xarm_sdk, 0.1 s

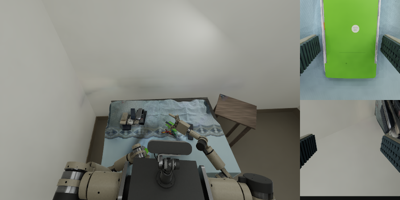R 531 -56 228, 58 82 -1, -33 22 -92, 75. L 299 131 17, 19 -8 -98, -38 -93 0, 71. Camera -123 67 1183, 66 2 -75, 5 -100 2
right.set_servo_cartesian([531.1, -56.2, 227.7, -90.3, 23.3, -35.3])
right.set_gripper_position(844)
left.set_servo_cartesian([299.1, 131.3, 16.8, 180.0, -12.0, -22.0])
left.set_gripper_position(798)

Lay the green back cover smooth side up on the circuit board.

right.set_gripper_position(846)
left.set_servo_cartesian([299.1, 131.2, 18.8, 180.0, -12.0, -22.1])
left.set_gripper_position(850)
